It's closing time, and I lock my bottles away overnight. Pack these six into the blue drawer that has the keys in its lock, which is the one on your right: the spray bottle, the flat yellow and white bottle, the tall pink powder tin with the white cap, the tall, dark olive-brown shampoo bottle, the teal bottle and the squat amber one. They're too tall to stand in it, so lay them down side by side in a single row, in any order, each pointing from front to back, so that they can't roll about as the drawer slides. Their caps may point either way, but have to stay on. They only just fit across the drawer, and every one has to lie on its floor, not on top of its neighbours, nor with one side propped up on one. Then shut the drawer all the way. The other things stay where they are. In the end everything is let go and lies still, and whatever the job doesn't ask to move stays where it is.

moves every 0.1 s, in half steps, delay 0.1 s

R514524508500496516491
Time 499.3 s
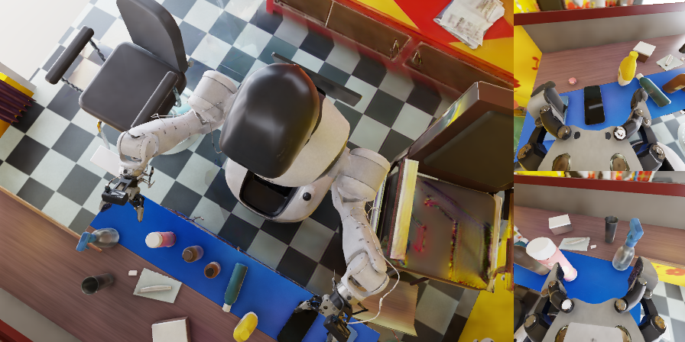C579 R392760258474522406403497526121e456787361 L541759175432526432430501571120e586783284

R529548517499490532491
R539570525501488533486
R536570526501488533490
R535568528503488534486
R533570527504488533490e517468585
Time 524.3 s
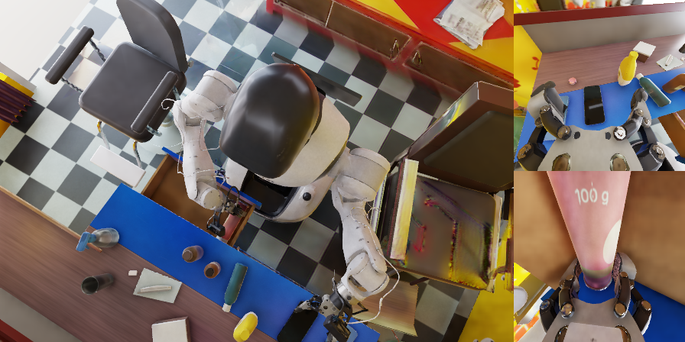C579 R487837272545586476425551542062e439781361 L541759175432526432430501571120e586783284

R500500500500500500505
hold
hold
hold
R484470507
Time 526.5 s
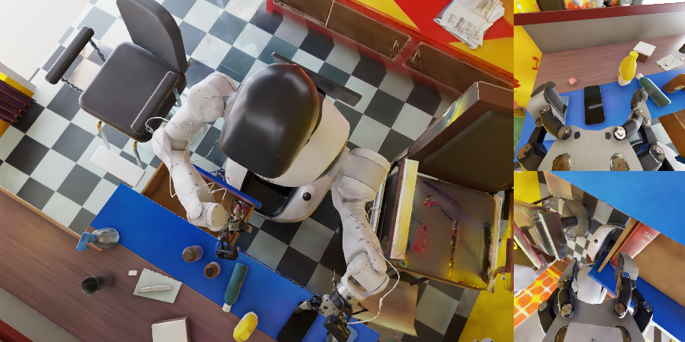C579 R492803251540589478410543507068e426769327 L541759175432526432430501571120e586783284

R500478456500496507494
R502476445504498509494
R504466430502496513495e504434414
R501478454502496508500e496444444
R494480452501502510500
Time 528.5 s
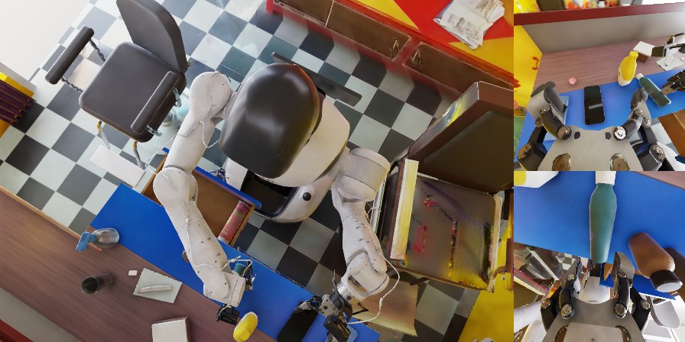C579 R486788210504600491404506526056e445724282 L541759175432526432430501571120e586783284

R491496488501510510500
R491494488503510511500e527468490
R495496492501506505500e518472492
R491496495
R496500500
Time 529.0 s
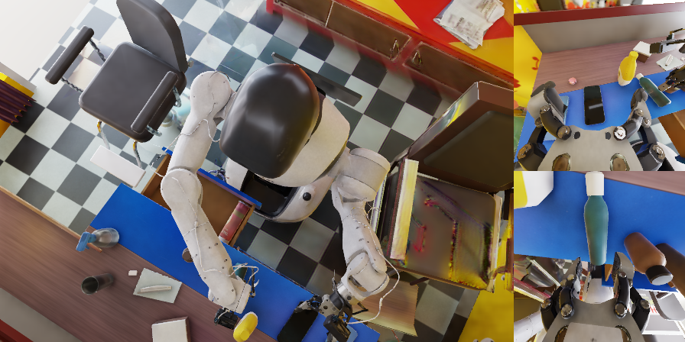C579 R485787208496600492406499533056e450719280 L541759175432526432430501571120e586783284

hold
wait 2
R499528497
R500550496
R503554502
R506544501
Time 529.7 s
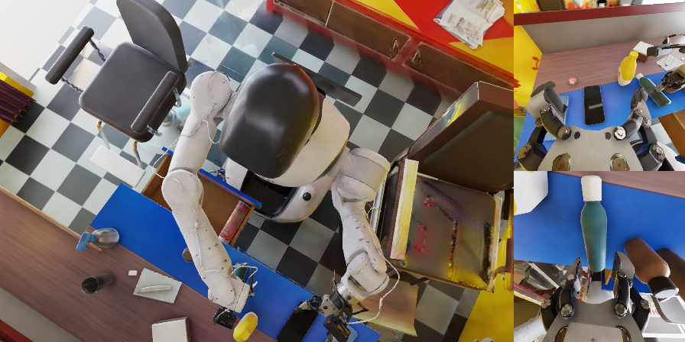C579 R484792207496600491406499534056e450721280 L541759175432526432430501571120e586783284

R503538499e514504497
R504534500502498501500e511500497
R497524498
R501518498
R503514502
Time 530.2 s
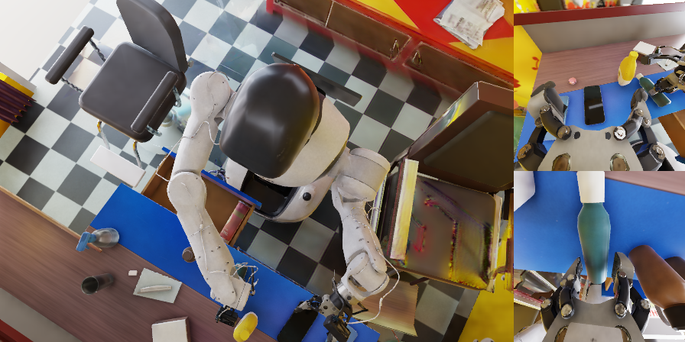C579 R484800206495600492406498533056e453724280 L541759175432526432430501571120e586783284

R503514502
R503516499
R502520501
R503518502e505496499
R503514502e505492499
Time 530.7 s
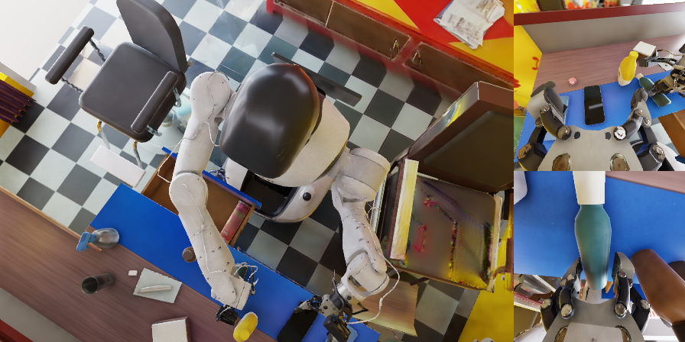C579 R485803207496600492406499533056e454725280 L541759175432526432430501571120e586783284

R497504498
hold
hold
hold
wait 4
R500500500500500500460
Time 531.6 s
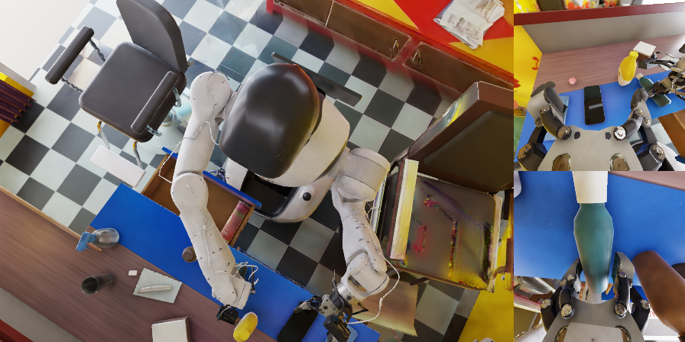C579 R484804207495600492406498533056e454725279 L541759175432526432430501571120e586783284

R500500500500500500460
R500500500500500500460
R500500500500500500460
R500500500500500500460
R500454500
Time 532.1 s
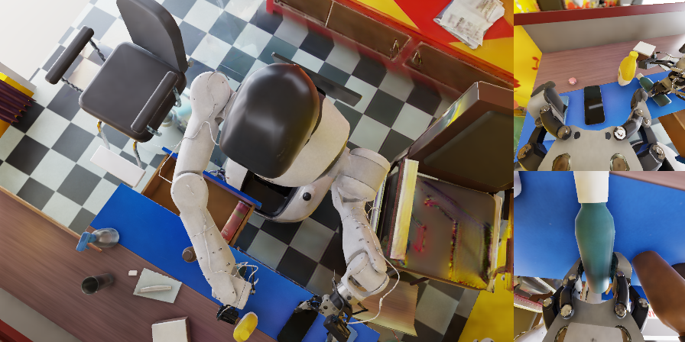C579 R484804207495600492406498533049e454724279 L541759175432526432430501571120e586783284

R500410500
R499426495
R497472493
hold
hold
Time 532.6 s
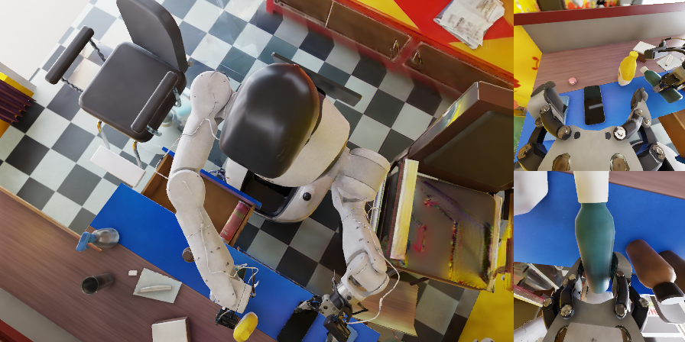C579 R485793206495600492406498533049e451718280 L541759175432526432430501571120e586783284

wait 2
R507504520497486493490
R514508539494472487490
R514510559490470482490
R514512571486472485490
R510510557490480489490
R503510558489486491490
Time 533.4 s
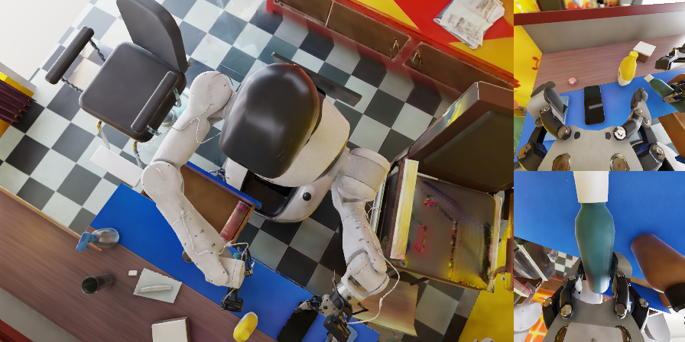C579 R487795218508598484401510512049e434721287 L541759175432526432430501571120e586783284

R495510562485486491490
R490516576485486491490e423518566
R497508547491492495490e456506539
R495510548490494497490
R491512558484492495490
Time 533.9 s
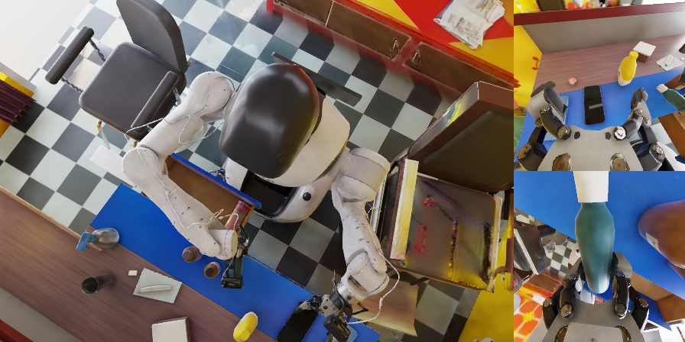C579 R486798231515595474401516501049e419724299 L541759175432526432430501571120e586783284

R487520576485492494490
R494514550490494497490
R494516550492496498490
R491520555487496499490
R487528573487494499490
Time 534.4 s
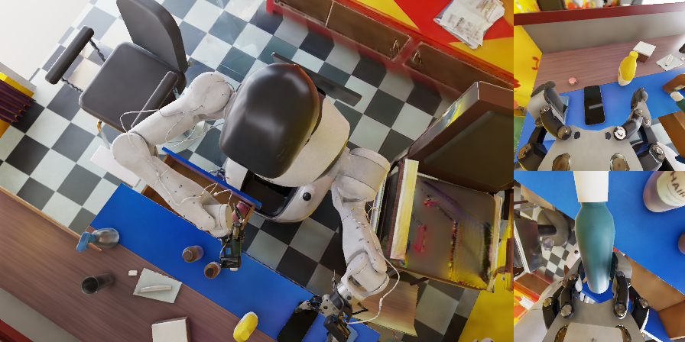C579 R484801244520591464402518493049e410729313 L541759175432526432430501571120e586783284

R494518550492496498490
R491524546492498498490
R488532548488498497490
R485544568490498497490
R491526546494498499490
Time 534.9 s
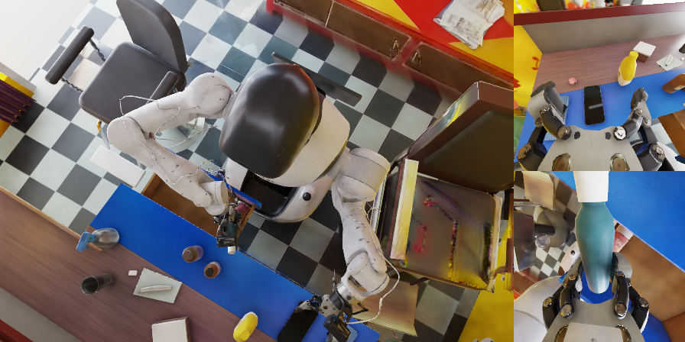C579 R481808257522586455402519488049e404733328 L541759175432526432430501571120e586783284

R488532540495500497490
R483542536490502497490
R474560552495504497490
R487538537
R480540525501508494490
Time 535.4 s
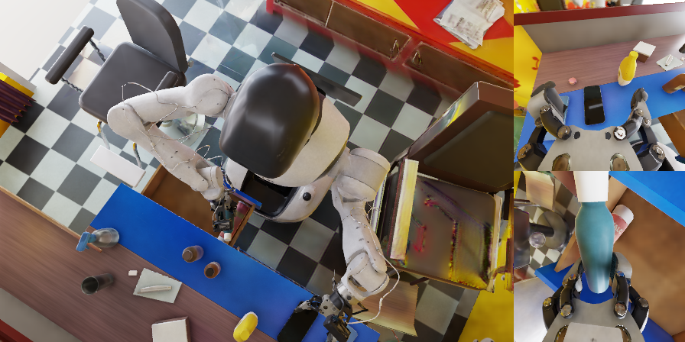C579 R477818267523583449403520488049e402736341 L541759175432526432430501571120e586783284

R472548516500516488490
R462560521503520490490
R469546517505524487490
R475534511505530484490
R481518505506534482490
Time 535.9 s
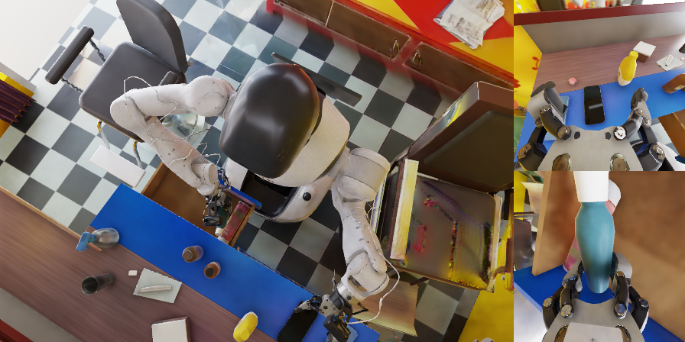C579 R471829270524581447405530504049e402739350 L541759175432526432430501571120e586783284

R491510507508532479490
R500508507511526478490e507516527
R504512509513522478490e508516521
R507516509514516476490
R506518506516510477490
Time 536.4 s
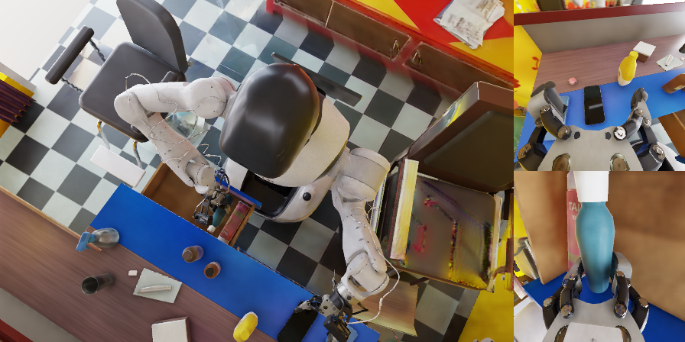C579 R470832272527582449416546529049e403743355 L541759175432526432430501571120e586783284

R499520502513506487490
R499518497506502494490
R503516499
R503514499504500498490
R509508496
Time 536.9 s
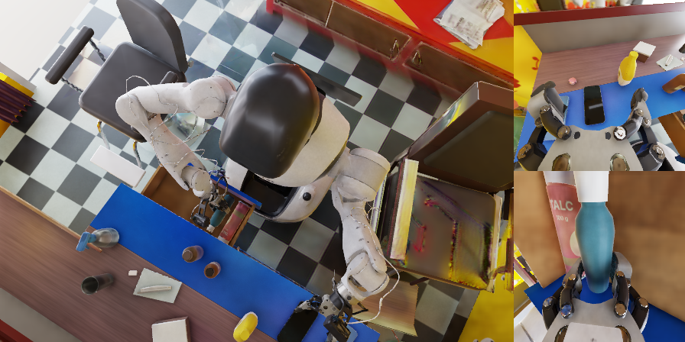C579 R470836273533583455421550536049e404744354 L541759175432526432430501571120e586783284

R514502492
R515500490
R509500493
R504498498
hold
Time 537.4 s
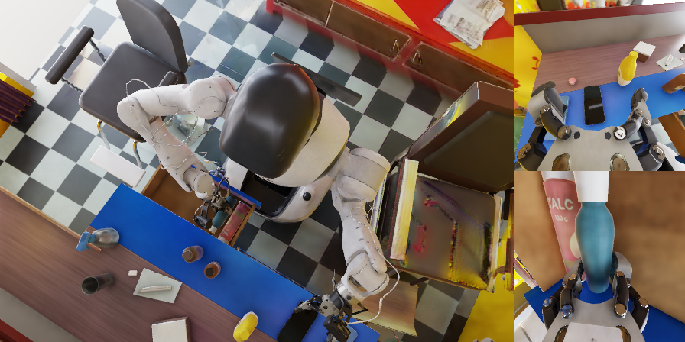C579 R472837272533583456422550536049e405746352 L541759175432526432430501571120e586783284

hold
hold
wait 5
R500500500500500500514
R500500500500500500507
R500500500500500500505
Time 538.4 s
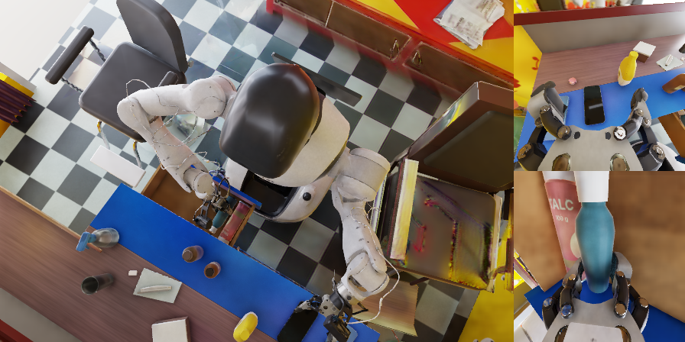C579 R473837272533583456422551536053e405746352 L541759175432526432430501571120e586783284

hold
hold
hold
R487472513
R476442528
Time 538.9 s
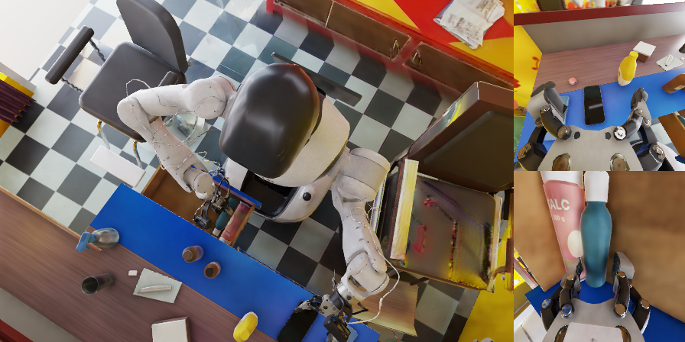C579 R473836272533583456422551536055e404745352 L541759175432526432430501571120e586783284

R489422498483500509500
R513418463470498515500
R535416442467494516500
R534418427467492516500
R538418416466490515500
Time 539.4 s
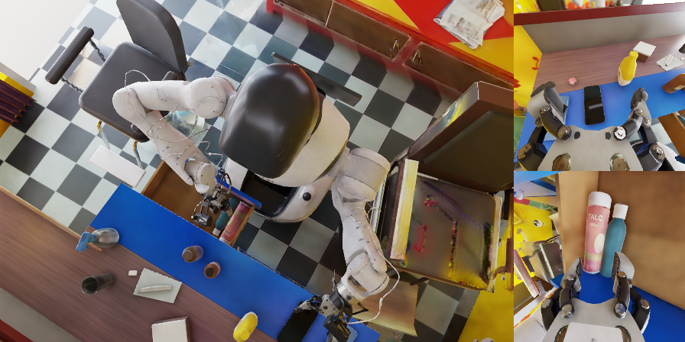C579 R474818267526577442416548526055e403741356 L541759175432526432430501571120e586783284

R535422414467492513500e510528452
R524452447480496507500e507522472
R512484484493498500500
hold
hold
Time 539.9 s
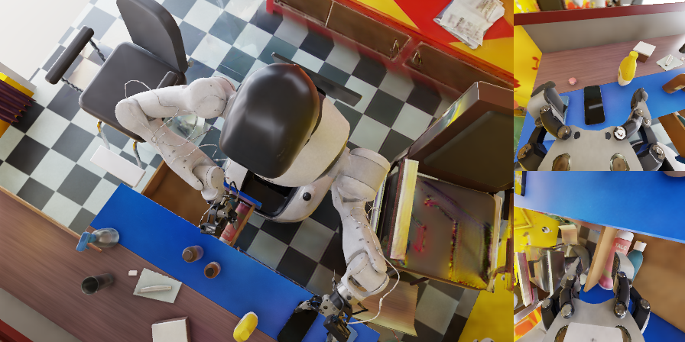C579 R479806254524567430412546514055e404745348 L541759175432526432430501571120e586783284

hold
hold
R511474465487498506505
R524448428474494512505
R531442416472494511508
R523456425477496512505
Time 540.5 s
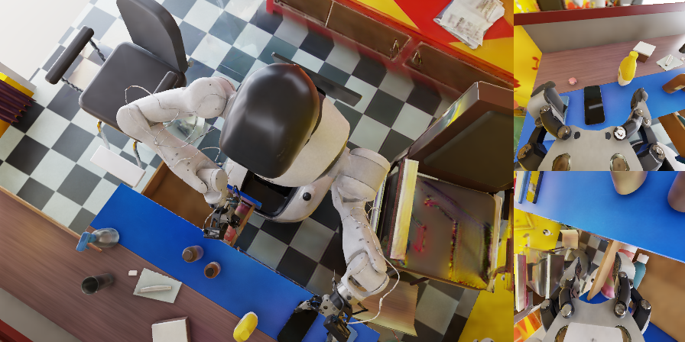C579 R482801246522561424410542507060e405746343 L541759175432526432430501571120e586783284

R522464432478496510500
R514478457487496506500
R512488456487498506506
R513488438482500510506
R522486427479498511500
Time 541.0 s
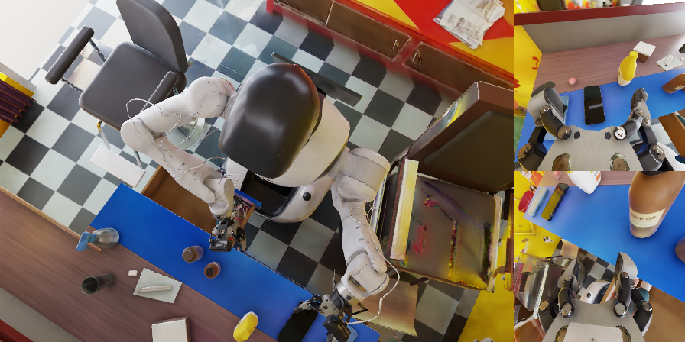C579 R486795231520550416406535499067e408749331 L541759175432526432430501571120e586783284

R513490454487498506500
R513496454489500507505
R513496438484500511505
R521496426479500511500e539524454
R511498453487500506500e526520476
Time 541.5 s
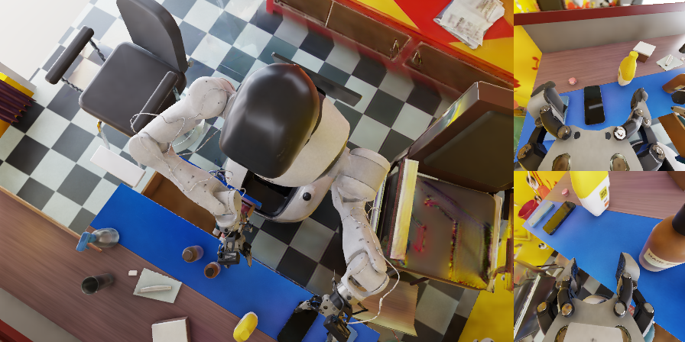C579 R490793216516539409404527494073e414752320 L541759175432526432430501571120e586783284

R515502455490502506505
R515500439484502511505
R521498429481502512500
R514502457490500508500
R514500457489502510505
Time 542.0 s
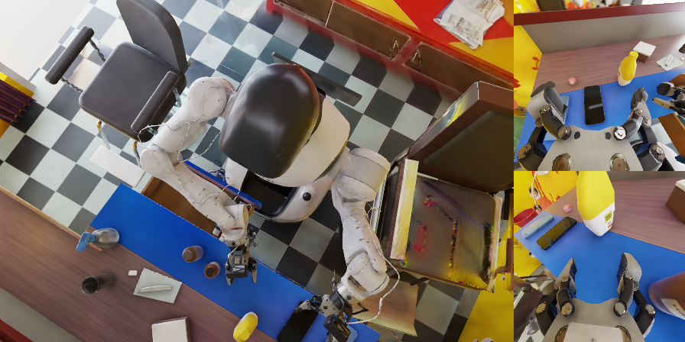C579 R493793203512528405402518492078e423756311 L541759175432526432430501571120e586783284

R515498448486506512505e544518468
R518494446486506512500e549520469
R516500458490504508500
R507500476495504504500
R508496482497506505500
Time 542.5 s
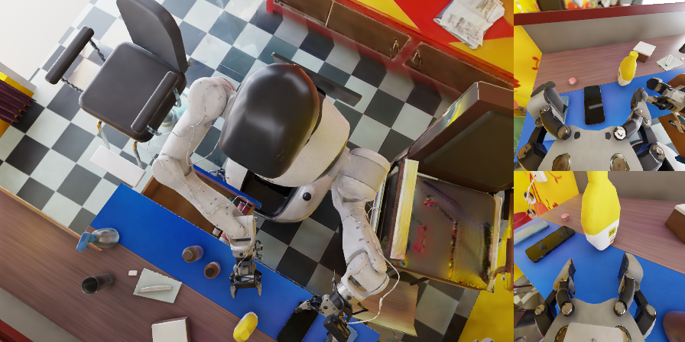C579 R496792192507519402400508495082e432758305 L541759175432526432430501571120e586783284

R511494481495506509500
R516494481493506508500
R510494483496506507500
R511496486497504505500
R510496487497504505500e524512495
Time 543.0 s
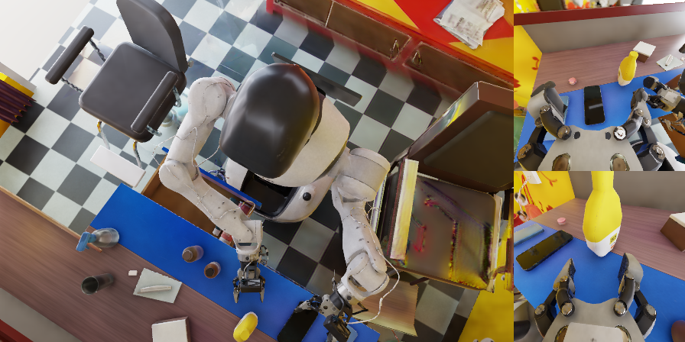C579 R498792187500516401400502500082e437759301 L541759175432526432430501571120e586783284

R508494486496504507500e525514496
R509500489498504503500
R504500493
hold
hold
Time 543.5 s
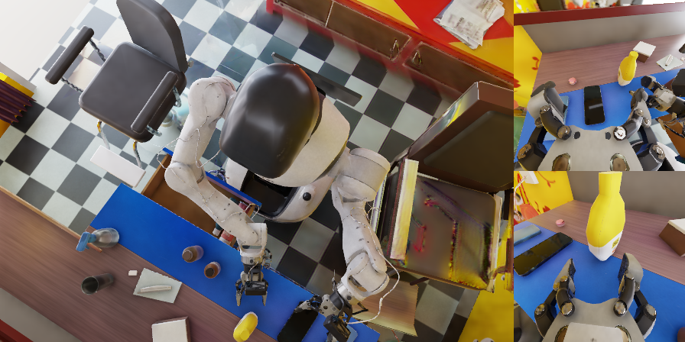C579 R499791185498514401400498502082e443761300 L541759175432526432430501571120e586783284

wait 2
R502500497498516499500
R504500493498530499500
R517504494501532498500
R512506495501532498500
R501520498506540494500e661572554
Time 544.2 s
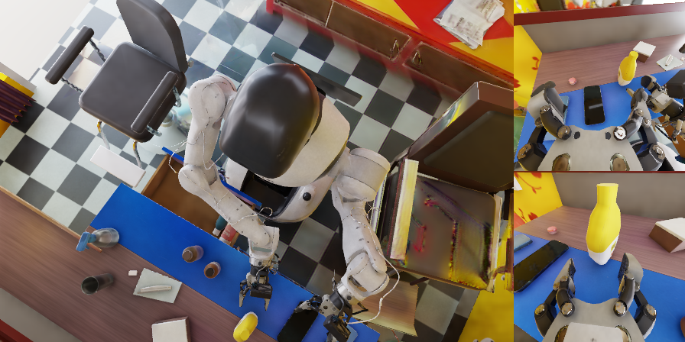C579 R500789183481510402402497519083e455767300 L541759175432526432430501571120e586783284

R500526500507542492500e674538540
R501532491507536492500e642498512
R501532494507518492500e566486495 Le500500500
R497514498504504498500
R497502501
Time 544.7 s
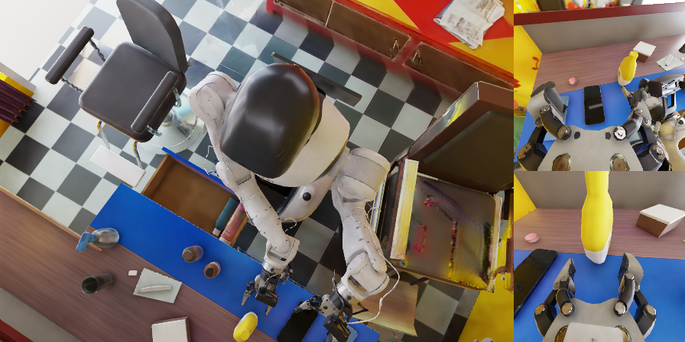C579 R500792181457513410410499543083e483773305 L541759175432526432430501571120e586783284

hold
hold
hold
R488508481499494502506
R481516470499490502506
R473516475
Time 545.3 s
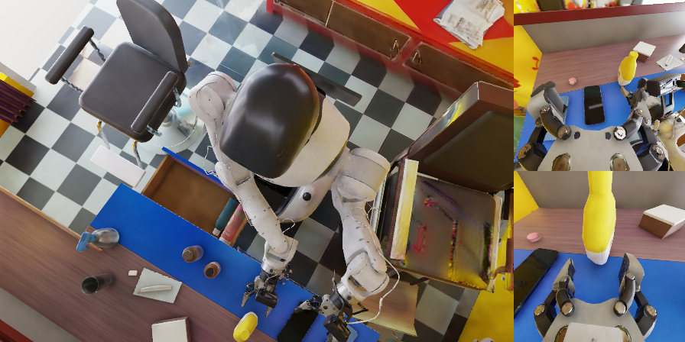C579 R499793179461513409408499539086e482773305 L541759175432526432430501571120e586783284

R479512481500496500506
R486508480500494500505
R485508482
R486508485500498500500e505496496
R494504490
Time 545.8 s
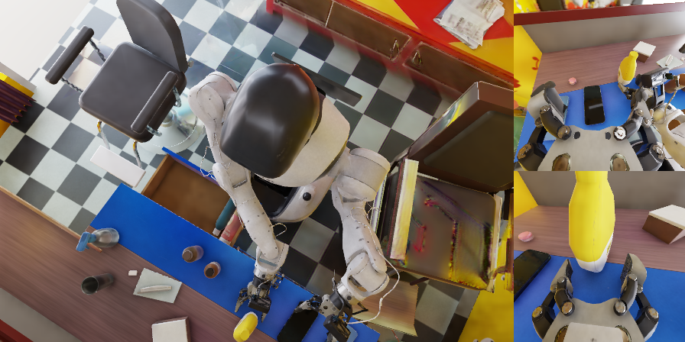C579 R495796174464512407407498536092e481771303 L541759175432526432430501571120e586783284

R498504492
R499506490
R497504486
R496500484
R499500490
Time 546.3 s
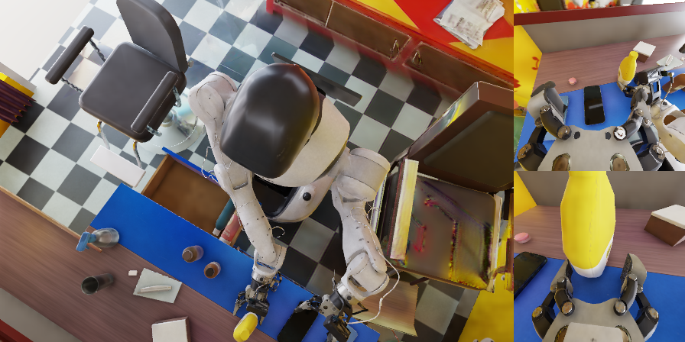C579 R493797171465513407406498535092e482770301 L541759175432526432430501571120e586783284

R500498496
hold
hold
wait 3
R500500500500498500460
R500500500500498500460
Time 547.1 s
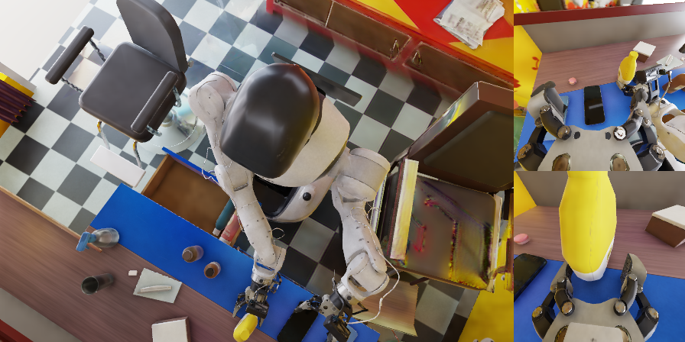C579 R494797170465513407406499535087e482769300 L541759175432526432430501571120e586783284

R497502501500500500460
R499504502502500501460
R499502502502500501460
R499502502500500500460
R497502501500500500460
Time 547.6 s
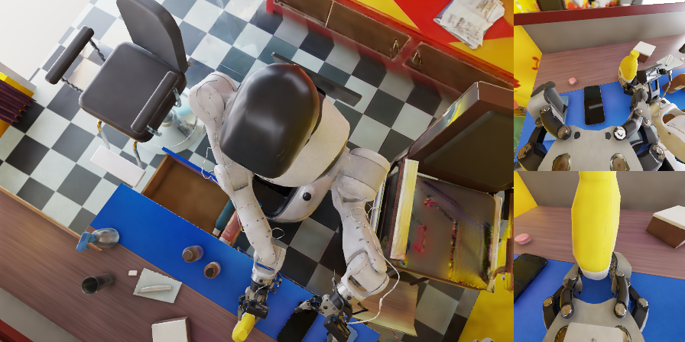C579 R494796170465513407406498535047e482769301 L541759175432526432430501571120e586783284

R500502500500500500460
hold
hold
R500470500500488500490
R503438499500476500490
R498442499496484502490
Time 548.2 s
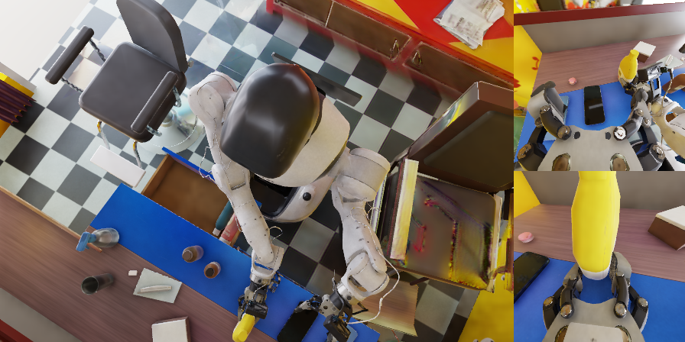C579 R494795170471515406404499529047e479770301 L541759175432526432430501571120e586783284

R501464498495494501490
R504488500
R503494499
R503496499
R503494499
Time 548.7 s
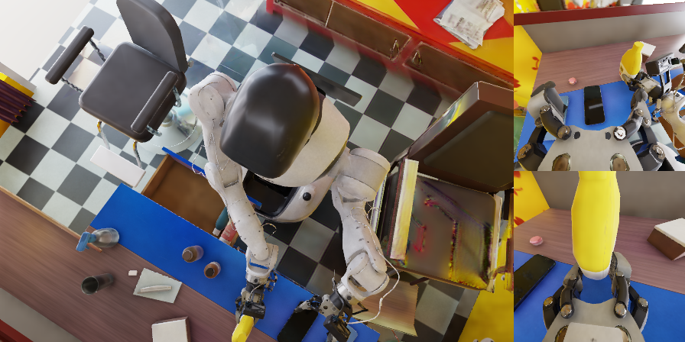C579 R493789170475513404403498525047e472773304 L541759175432526432430501571120e586783284

R503496499
R503496499
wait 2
R497498528503496495490
R493498559509494489490
R487500576510492487490
R492498553505494491490
R492498553505494491490
R492500565508492486490e479530559
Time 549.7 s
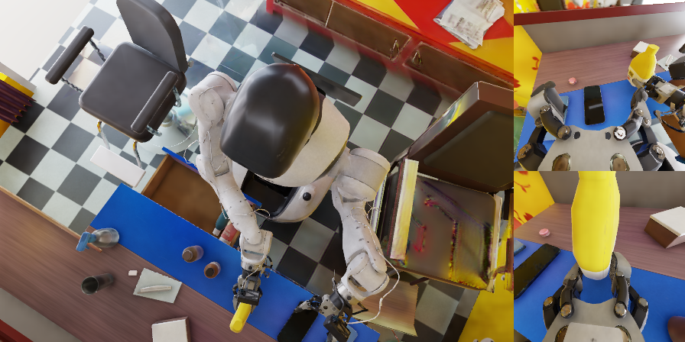C579 R492788183482520404402505519047e463779313 L541759175432526432430501571120e586783284

R488500574509492485490e479532571
R489502554507496488490
R489500554508496491490
R489500566509494489490
R486500575508492486490e479516567
